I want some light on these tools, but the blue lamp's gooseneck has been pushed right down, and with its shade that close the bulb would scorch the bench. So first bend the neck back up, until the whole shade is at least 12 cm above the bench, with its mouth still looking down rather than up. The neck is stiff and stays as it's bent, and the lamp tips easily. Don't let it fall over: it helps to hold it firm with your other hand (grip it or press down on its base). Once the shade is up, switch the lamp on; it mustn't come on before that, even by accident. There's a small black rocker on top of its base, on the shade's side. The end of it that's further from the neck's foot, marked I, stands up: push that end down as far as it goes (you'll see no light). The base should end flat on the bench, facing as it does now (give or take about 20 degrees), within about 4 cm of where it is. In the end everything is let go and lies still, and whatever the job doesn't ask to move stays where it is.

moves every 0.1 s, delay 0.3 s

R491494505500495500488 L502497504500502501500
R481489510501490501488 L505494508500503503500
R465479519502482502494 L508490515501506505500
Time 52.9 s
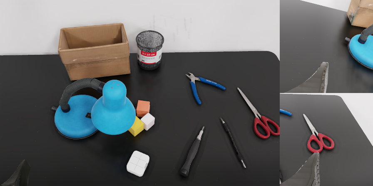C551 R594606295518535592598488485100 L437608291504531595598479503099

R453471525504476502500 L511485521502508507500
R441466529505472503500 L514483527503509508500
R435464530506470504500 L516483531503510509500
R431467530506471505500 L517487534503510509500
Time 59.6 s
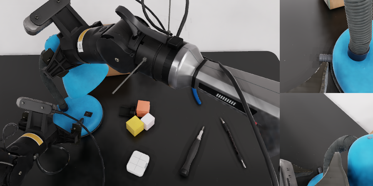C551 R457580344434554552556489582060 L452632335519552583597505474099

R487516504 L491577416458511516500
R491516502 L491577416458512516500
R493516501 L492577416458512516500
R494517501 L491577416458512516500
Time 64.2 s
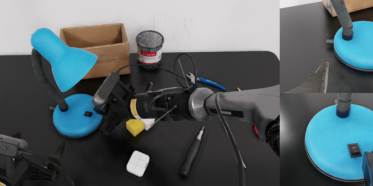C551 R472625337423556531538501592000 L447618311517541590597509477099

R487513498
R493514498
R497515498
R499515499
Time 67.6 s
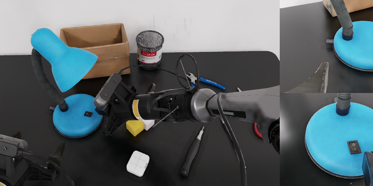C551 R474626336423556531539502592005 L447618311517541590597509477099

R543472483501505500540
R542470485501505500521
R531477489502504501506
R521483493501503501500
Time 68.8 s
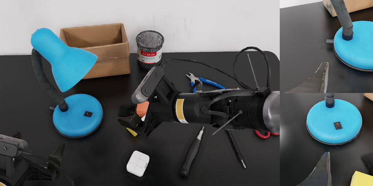C551 R495610328426555538546501589079 L447618311517541590597509477099

hold
hold
hold
hold
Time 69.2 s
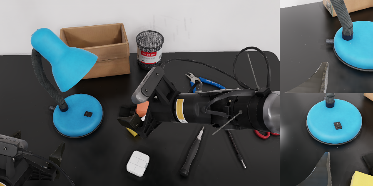C551 R495610328426555538546501589079 L447618311517541590597509477099

hold
hold
hold
hold
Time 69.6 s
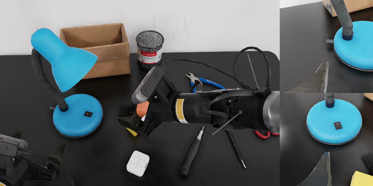C551 R495610328426555538546501589079 L447618311517541590597509477099

done
